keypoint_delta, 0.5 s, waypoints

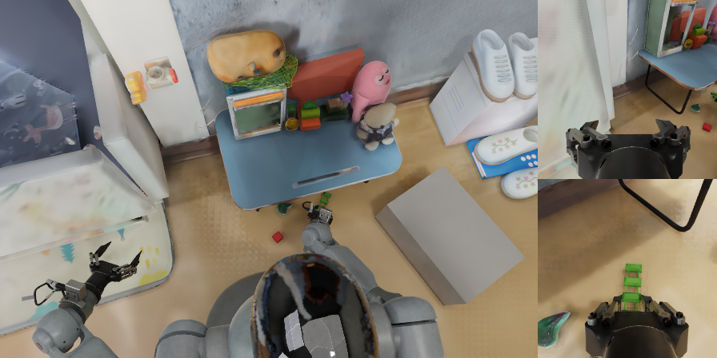R 191 1505 418, 17 81 56, 94 5 -34, 32. L -437 1155 203, 23 60 77, 96 0 -28, 97. Camera 1545, -1 94 34, 100 1 0

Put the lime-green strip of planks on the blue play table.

R572361415404485472345496510
